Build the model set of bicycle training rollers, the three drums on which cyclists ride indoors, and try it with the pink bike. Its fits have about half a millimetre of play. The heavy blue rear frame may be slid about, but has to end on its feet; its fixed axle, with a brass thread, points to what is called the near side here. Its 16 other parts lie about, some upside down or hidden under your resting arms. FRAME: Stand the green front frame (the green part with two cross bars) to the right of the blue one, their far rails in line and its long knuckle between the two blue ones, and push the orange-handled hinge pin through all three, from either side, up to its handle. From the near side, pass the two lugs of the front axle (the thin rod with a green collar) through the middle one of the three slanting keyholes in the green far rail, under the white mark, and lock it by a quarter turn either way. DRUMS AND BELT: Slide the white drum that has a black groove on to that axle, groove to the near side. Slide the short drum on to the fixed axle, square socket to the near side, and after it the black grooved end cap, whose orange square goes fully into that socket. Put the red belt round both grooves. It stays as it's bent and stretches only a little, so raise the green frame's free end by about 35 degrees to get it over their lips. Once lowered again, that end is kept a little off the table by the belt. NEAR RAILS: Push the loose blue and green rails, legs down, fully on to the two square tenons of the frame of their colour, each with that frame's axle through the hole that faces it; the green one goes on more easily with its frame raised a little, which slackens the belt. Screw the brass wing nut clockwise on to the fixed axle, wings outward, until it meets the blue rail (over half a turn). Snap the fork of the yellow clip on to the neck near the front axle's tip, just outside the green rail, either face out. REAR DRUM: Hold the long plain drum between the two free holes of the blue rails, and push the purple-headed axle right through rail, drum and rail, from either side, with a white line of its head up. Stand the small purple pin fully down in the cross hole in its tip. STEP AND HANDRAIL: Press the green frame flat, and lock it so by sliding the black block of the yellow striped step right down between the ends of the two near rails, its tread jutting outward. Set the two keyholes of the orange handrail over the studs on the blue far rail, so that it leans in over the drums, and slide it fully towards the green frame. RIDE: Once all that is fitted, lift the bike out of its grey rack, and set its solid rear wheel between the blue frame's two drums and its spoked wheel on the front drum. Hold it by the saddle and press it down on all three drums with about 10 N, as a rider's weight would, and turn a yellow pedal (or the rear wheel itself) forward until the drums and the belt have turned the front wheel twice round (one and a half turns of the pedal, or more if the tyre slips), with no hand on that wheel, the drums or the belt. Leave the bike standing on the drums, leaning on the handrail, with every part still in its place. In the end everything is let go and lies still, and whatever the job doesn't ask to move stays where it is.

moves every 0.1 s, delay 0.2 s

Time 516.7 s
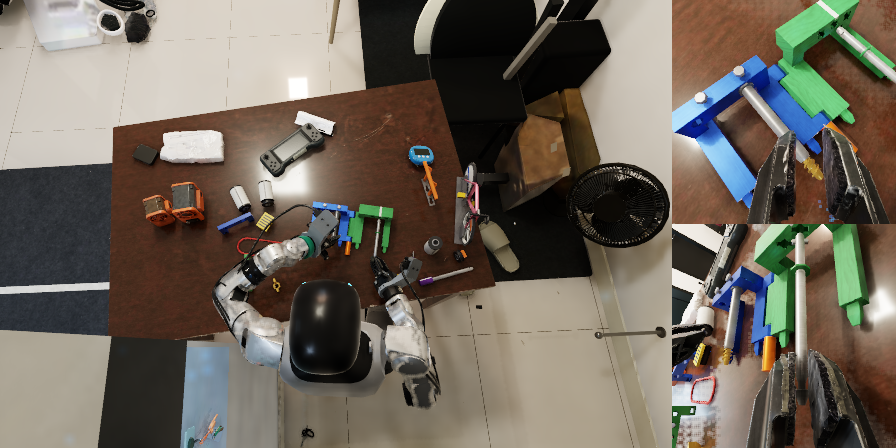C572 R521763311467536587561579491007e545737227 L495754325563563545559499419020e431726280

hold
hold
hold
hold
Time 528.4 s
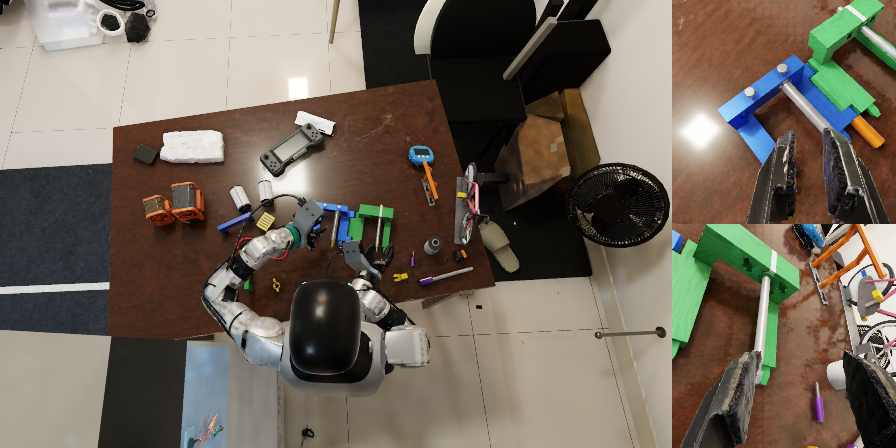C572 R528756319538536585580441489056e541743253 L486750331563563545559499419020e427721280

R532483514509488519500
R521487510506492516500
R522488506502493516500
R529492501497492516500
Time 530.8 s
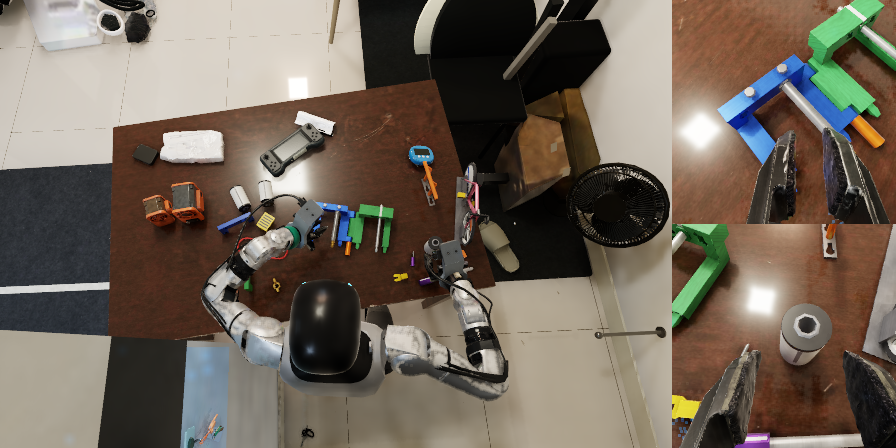C572 R564756313482560578598501521056e573711235 L486750331563563545559499419020e427721280

R505491505
R505491505
R505491505
R505492505
R505492505
R505492505
R505492505
R504492505
R503492504
R503493504
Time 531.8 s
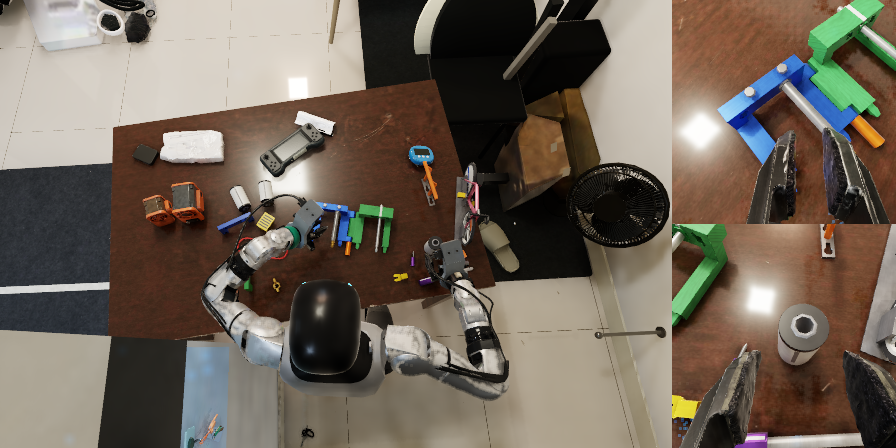C572 R564756313483560578598500521056e573711235 L486750331563563545559499419020e427721280

R503493504
R502494503
R502494503
R502494503
R502494503
R502494503
R502495503
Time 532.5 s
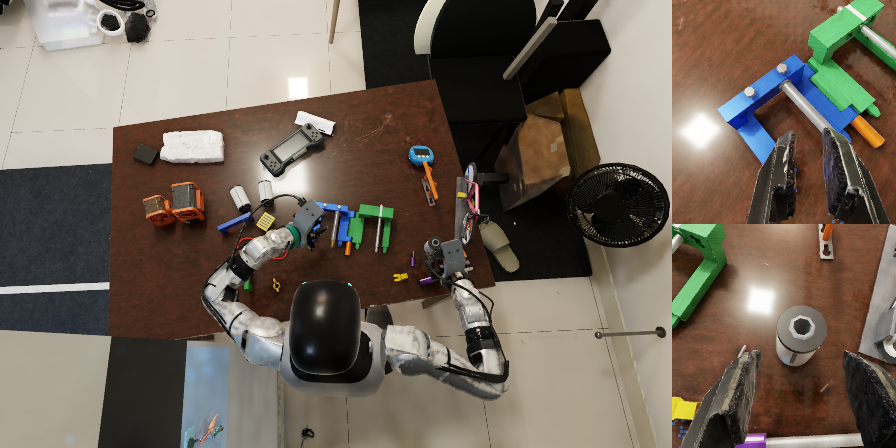C572 R565755314483559579598500521056e573710235 L486750331563563545559499419020e427721280

R501497502
R501498501
hold
hold
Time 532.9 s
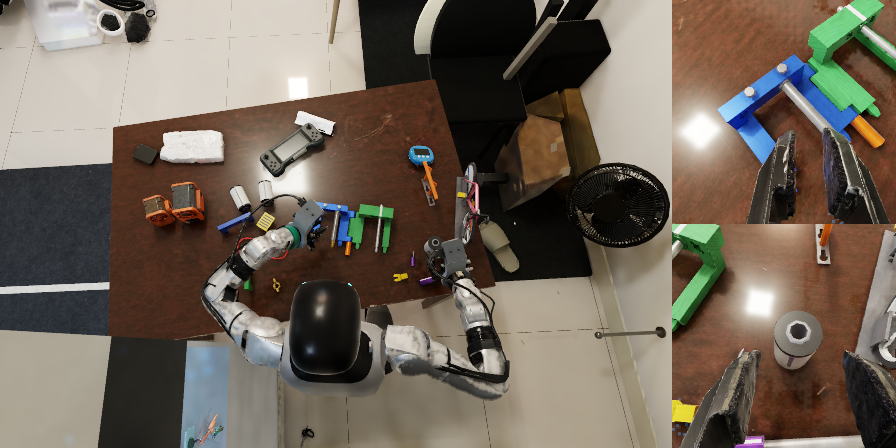C572 R565754314483558580598500521056e573711235 L486750331563563545559499419020e427721280

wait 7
R498506505
R497512510
R497512508
R498515505
R498514505
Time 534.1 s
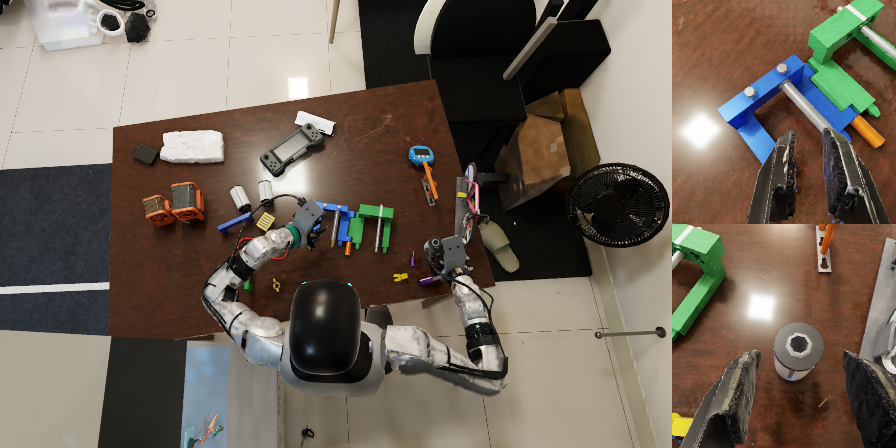C572 R564755317482557580598501521056e573712237 L486750331563563545559499419020e427721280

R497513507
R498510504
R498509503
R498508504
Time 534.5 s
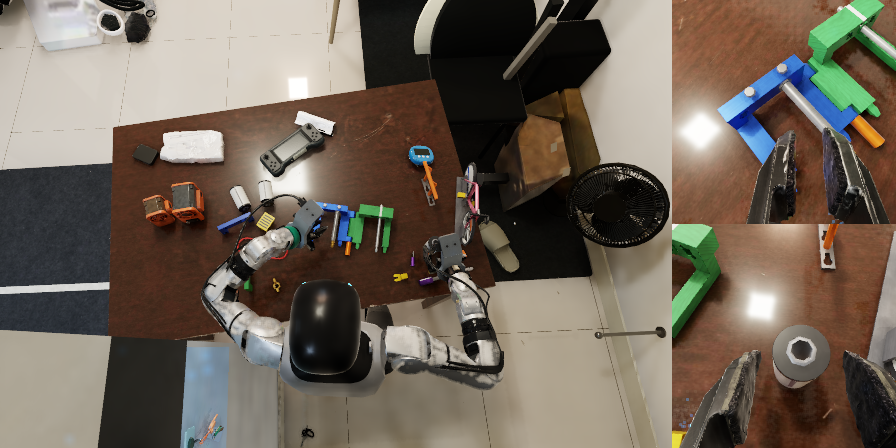C572 R564759319482557580598501521056e573715240 L486750331563563545559499419020e427721280

R497508505
R497507504
R497508503
R498507504
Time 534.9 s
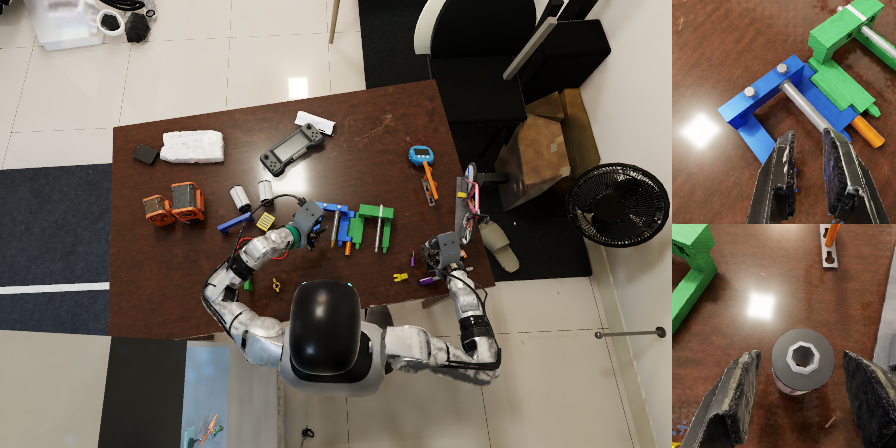C572 R563761321482558580598501521056e572717241 L486750331563563545559499419020e427721280

R498505503
R498503501
R497502500
R497501501
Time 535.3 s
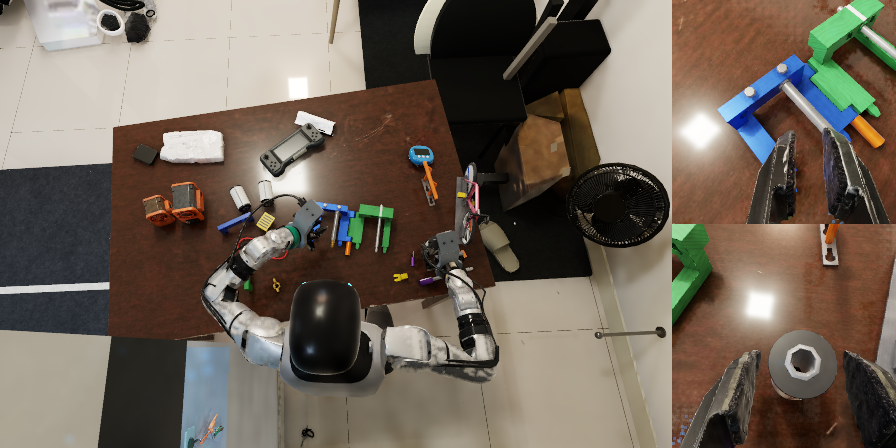C572 R564762322483558580598501520056e572718242 L486750331563563545559499419020e427721280

R497501500
R497502500
R497501501
R497501501
R497501501
R497501500
R497501500
R498500501
R498501501
R498501500
R498501500
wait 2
R498500500
R498501500500499500460
R498500500500499500460
R499500500500499500460
